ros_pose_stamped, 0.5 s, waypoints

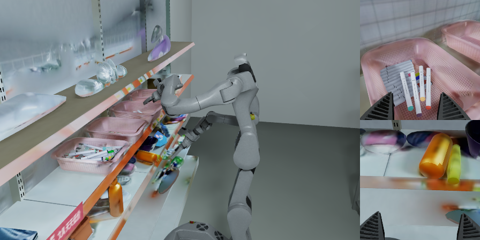R 284 -226 -230, 65 0 -76, 0 -100 0, 119. L 456 -215 157, 66 -49 -57, -59 -80 0, 72. Base. Camera -172 1832 803, 18 -92 -34, -98 -20 0
right_pose: {position: {x: 0.2844, y: -0.2265, z: -0.2296}, orientation: {x: -0.938, y: -0.001, z: -0.346, w: 0.001}}
right_gripper: {position: 0.1191}
left_pose: {position: {x: 0.4556, y: -0.2146, z: 0.1570}, orientation: {x: 0.841, y: -0.278, z: 0.441, w: 0.144}}
left_gripper: {position: 0.0716}
base: {forward: 0.0000, left: 0.0000, turn_left: 0.000}

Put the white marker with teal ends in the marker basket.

finished: true
